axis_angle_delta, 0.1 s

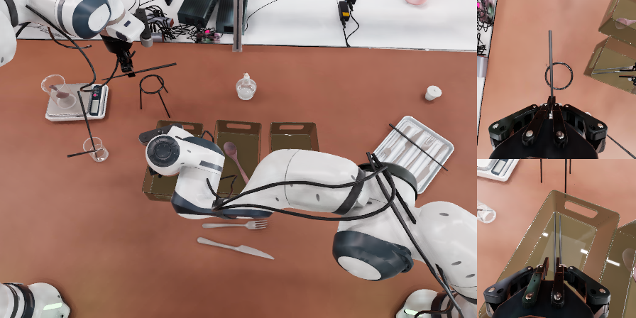R 423 202 36, 33 13 -93, 36 -93 0, 21. L 686 341 175, -1 0 -100, -95 -30 1, 5. Camera -5 5 961, 45 -1 -89, 1 -100 2

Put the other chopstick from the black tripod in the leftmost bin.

right position: -0.4 -0.5 4.5; rotation: -0.78 0.61 0.12 1.1; gripper: 2.0
left position: -4.0 -1.8 0.8; rotation: 0.04 -0.01 1.00 11.9; gripper: 0.0
